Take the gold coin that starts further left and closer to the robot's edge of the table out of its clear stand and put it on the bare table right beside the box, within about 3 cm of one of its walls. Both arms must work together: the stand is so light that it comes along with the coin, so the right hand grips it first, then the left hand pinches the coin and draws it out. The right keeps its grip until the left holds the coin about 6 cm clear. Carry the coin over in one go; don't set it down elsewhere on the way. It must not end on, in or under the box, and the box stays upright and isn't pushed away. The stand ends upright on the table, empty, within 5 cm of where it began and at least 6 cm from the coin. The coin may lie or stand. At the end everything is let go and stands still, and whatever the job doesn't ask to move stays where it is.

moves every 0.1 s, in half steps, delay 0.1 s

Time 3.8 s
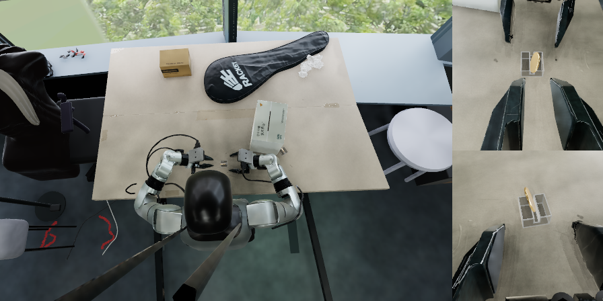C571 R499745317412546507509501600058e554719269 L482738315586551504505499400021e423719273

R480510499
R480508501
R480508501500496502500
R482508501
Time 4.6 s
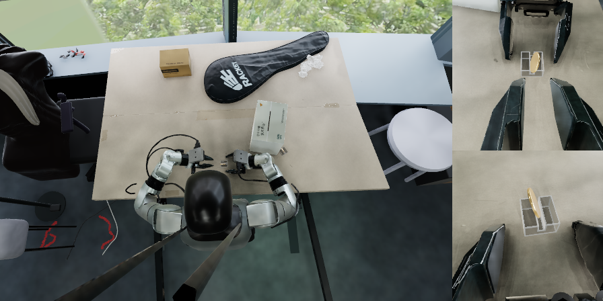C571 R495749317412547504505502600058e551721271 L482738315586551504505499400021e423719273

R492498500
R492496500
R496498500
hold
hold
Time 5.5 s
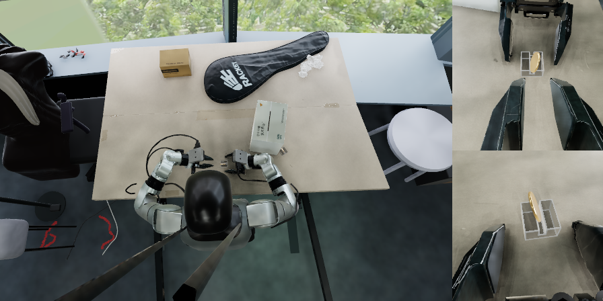C571 R494748317411546503505502600051e551721271 L482738315586551504505499400021e423719273

R500500498500500500475
R500500498500500500491
R500500498500500500491
R500500498500500500491
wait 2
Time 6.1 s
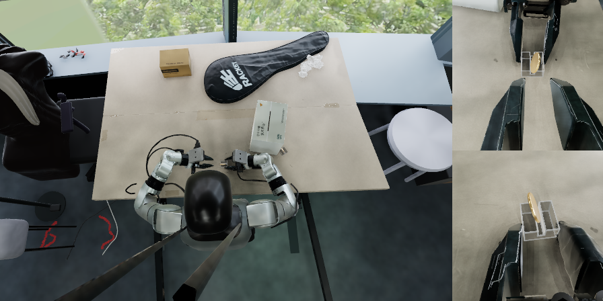C571 R494748317411546503504501600028e551721271 L482738315586551504505499400021e423719273

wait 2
L510504501
L520510501
L532518502500500504500
L534520502
L530520502500500506500
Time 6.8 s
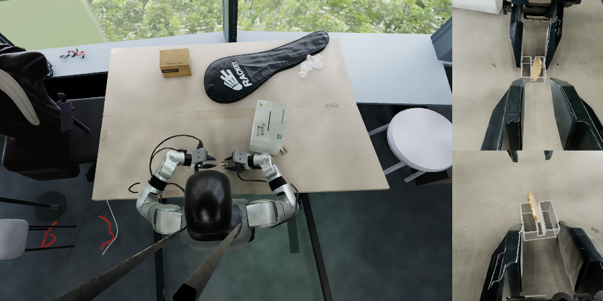C571 R494748316411546503504501600028e551721271 L486739315586551504505499400021e424720274

L518514499
L516512501
L516510501
L518510501
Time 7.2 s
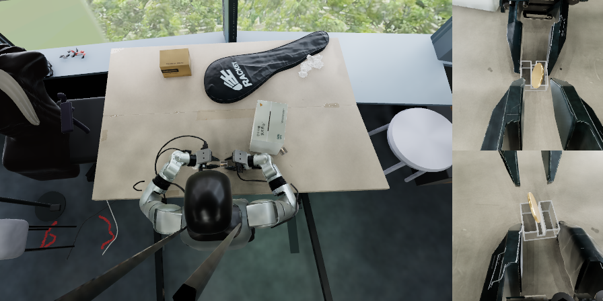C571 R494748316411546503504501600028e551721271 L489742316585553504505499400021e426721276

L516510501
L516510501
L516510501
L512506499
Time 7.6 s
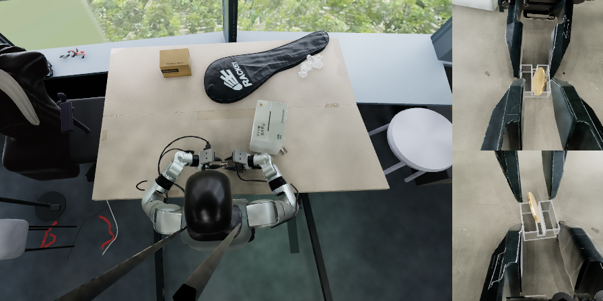C571 R494748316411546503504501600028e551721271 L492744316585553504506498400021e428722276

L508504498
L506500500
L506500498
L504500498
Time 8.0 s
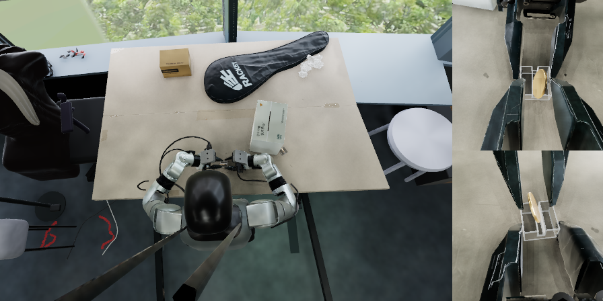C571 R494748316411546503504501600028e551721271 L492744316585553504506498400021e429723276

L504498498
L504498500
hold
hold
hold
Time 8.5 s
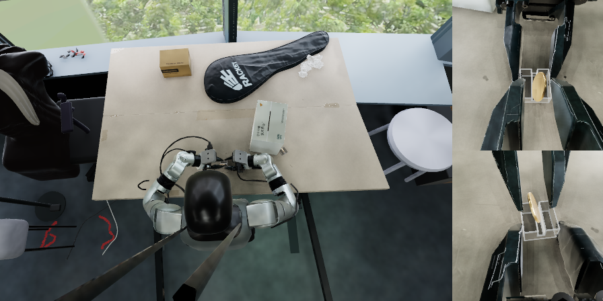C571 R494748317411546503504501600028e551721271 L493744316585553504505499400021e429723277

hold
L500500500500500502479
L500500500500500502479
L500500500500500502492
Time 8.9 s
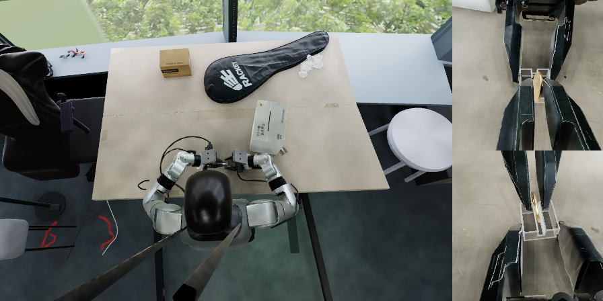C571 R494748316411546503504501600028e551721271 L493744316585553504505499400005e429723277

hold
hold
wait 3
L498482500
L498464500
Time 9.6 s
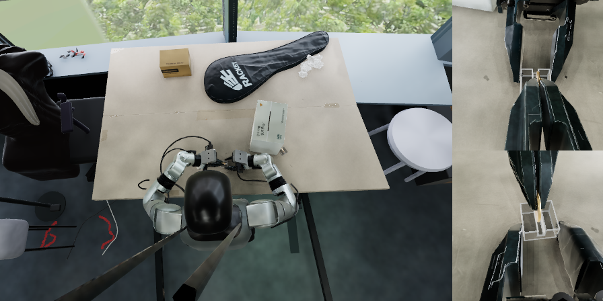C571 R494748316411546503504501600028e551721271 L493744316584554504505499400002e429722277

L494438500500500492499
L492422500499498484499
L482416499499498482499
L474414499499498482499
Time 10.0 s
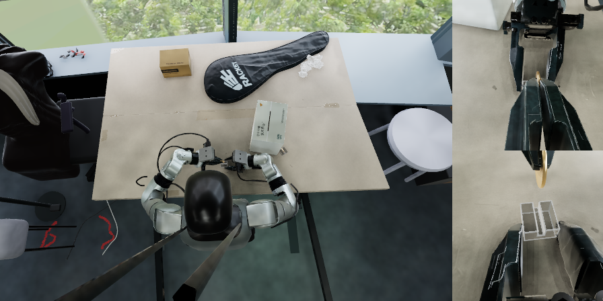C571 R494748316411546503504501600028e551721271 L492734316586551504505500400002e427721279

L480444499499500488499
L492472500498500492499
L498492502
L498496502
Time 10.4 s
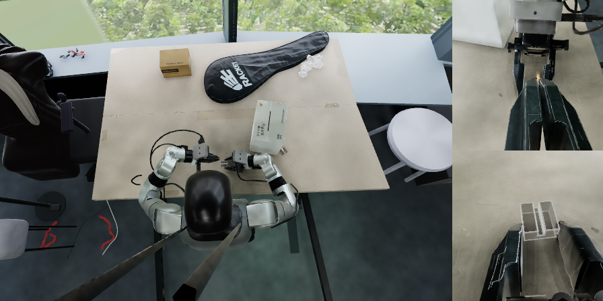C571 R494748316411546503504501600028e551721271 L489725316589545504505500400002e426719279

hold
hold
hold
hold
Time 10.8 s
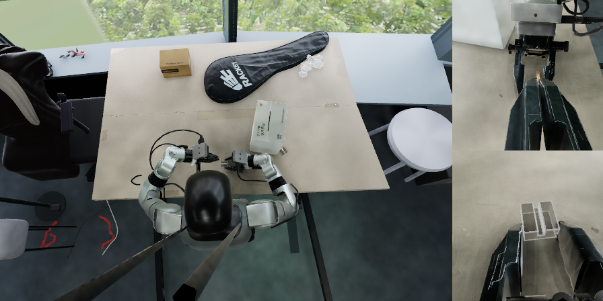C571 R494748316411546503504501600028e551721271 L489725316589545504505499400002e426719279

hold
hold
R500500500500500500528 L517506517500498500499
R500500500500500500528 L536510534500496500499
R500500500500500500519 L551518549500492502499
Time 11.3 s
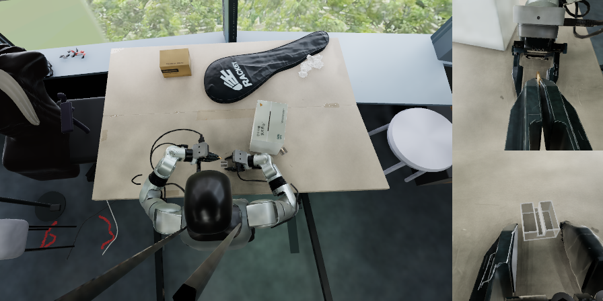C571 R494748316411546503504501600044e551721271 L491725317590543504505499400002e427719280

L555524555500490504499
L549526549500492504499
R508494498500502500500 L547528551502492504499
R516488497500504500500 L549530553502492504499
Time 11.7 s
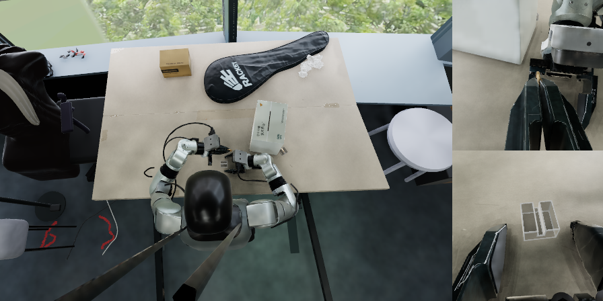C571 R494748316411546503505501600055e551721271 L500727326590543508510498401002e435719287

R518484497500506502500 L547526549502494504499
R522480495500510502500 L547534549502492504499
R526476493500516502500 L547540551502492502499
R526476493500516502500 L545538547504494502499
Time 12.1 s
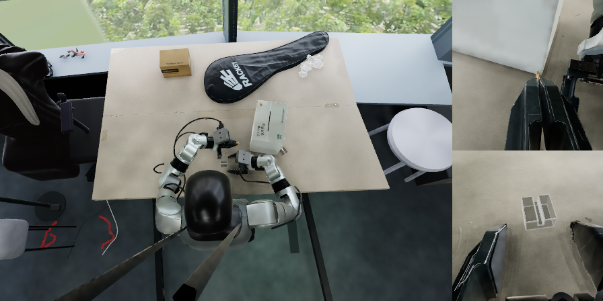C571 R498746316412547508509501600055e553720268 L509732334589544512515497401002e443719292

R522476493500516502500 L536544536504496504499
R522480493500516502500 L529544522
R520484493500514502500 L525542515
R516486495502510502500 L521534513506500502499
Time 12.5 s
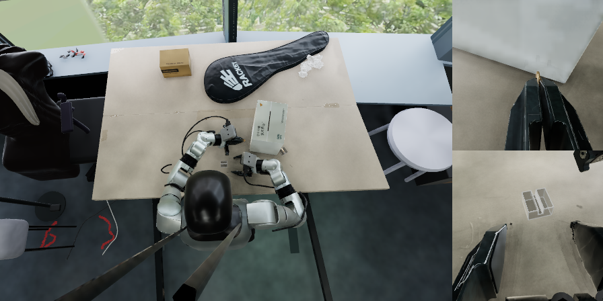C571 R502743314413547516519502598055e556718262 L514740340588545515518496402002e451718294

R512488497502508500500 L517526511506502502499
R514488495500510500500 L512518505506502502499
R514490495498510502500 L510508501506504502499
R514490495498510502500 L508504498506504502499
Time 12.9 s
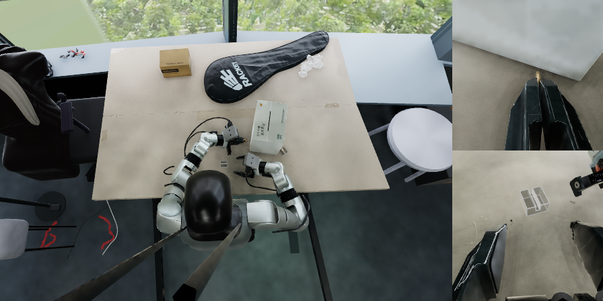C571 R505741313414546522525501597055e557716259 L516745342588545516519497402002e454717295

R514490495500508502500 L508504496
R514492493500508500500 L508502496
R514492493500508500500 L508504496
R510494497 L508504496
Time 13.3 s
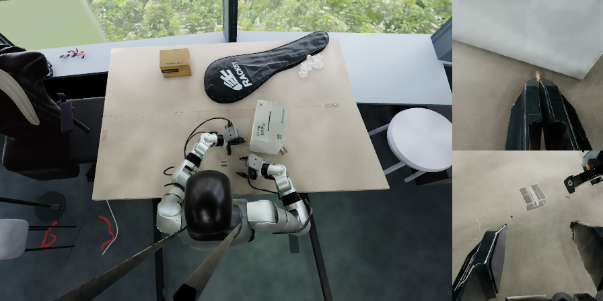C571 R507740312415546526530501595055e558715256 L516746342588544516519498402002e455717295

R506496498 L506504496
L506504496
L506504496
L506504496
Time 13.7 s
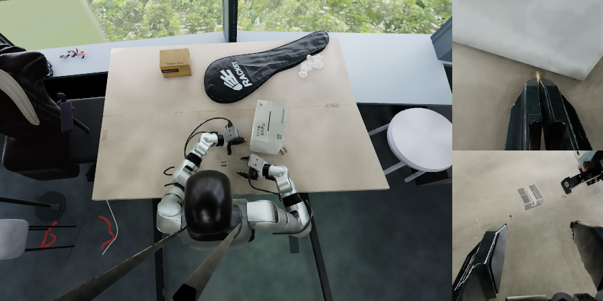C571 R508739312416546528531500595055e558715254 L516746343589544516519498402002e455717295

L504504494
L504504494
L504502496
L502502496
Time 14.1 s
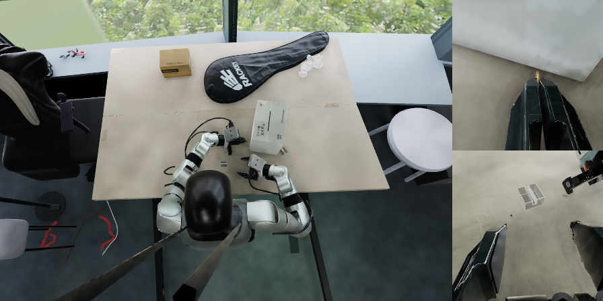C571 R509739312416546528532501595055e558715254 L517746342588545516518500402002e455717295

L500504496
hold
hold
hold
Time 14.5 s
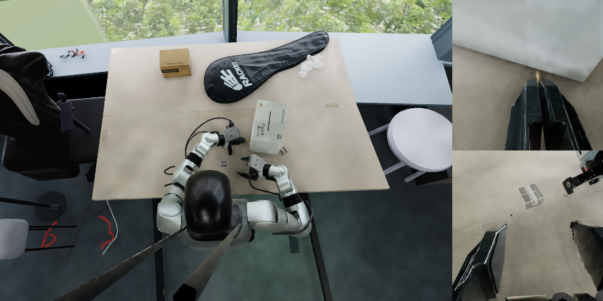C571 R509739312416546527532501595055e558715254 L517746342588545516518500402002e455717295

L500502498498500500539
L500502498498500500539
L502494502500500498528
L504488504504500496509
L504488504
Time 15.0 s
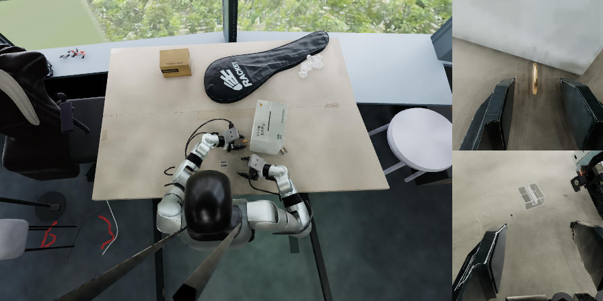C571 R509739312416546527532501595055e558715254 L516748341587547515518498402039e455717295

L502490504
L500494504
L500496502
L476476499
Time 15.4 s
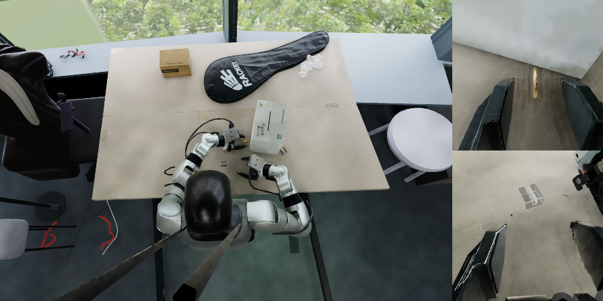C571 R509739312416546527532501595055e558715254 L517747342588546515517499402039e454717294

L452456493
L437446486
L437446480
L463464486
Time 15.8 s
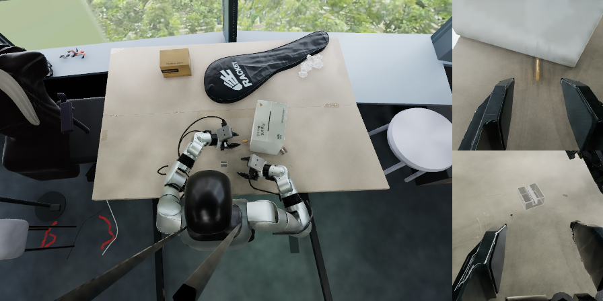C571 R509739312416546527532501595055e558715254 L507739341587546516518500402039e447718293

L488482491
L500498496
hold
hold
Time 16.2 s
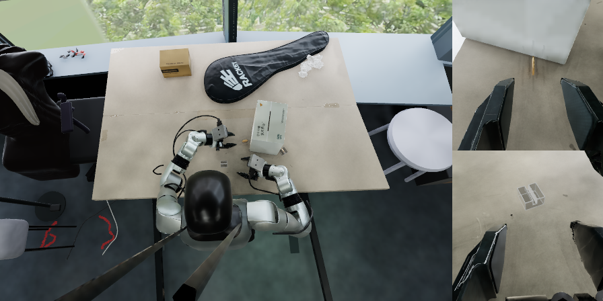C571 R509739312416546527532501595055e558715254 L505737340588545515517500402039e444718292

hold
hold
hold
hold
hold
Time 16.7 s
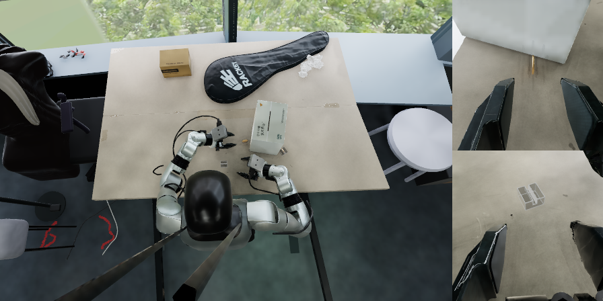C571 R509739312416546527532501595055e558715254 L505737340588545516518500402039e444718292

hold
hold
hold
hold
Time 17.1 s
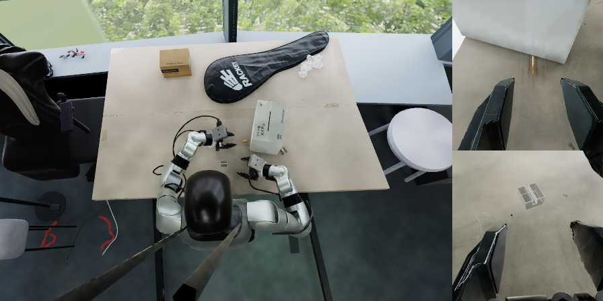C571 R509739312416546527532501595055e558715254 L505737340588545516518499402039e444718292

hold
hold
hold
hold
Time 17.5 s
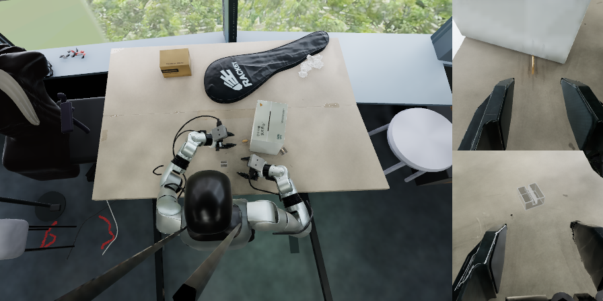C571 R509739312416546527532501595055e558715254 L505737340588545516518499402039e444718292

hold
hold
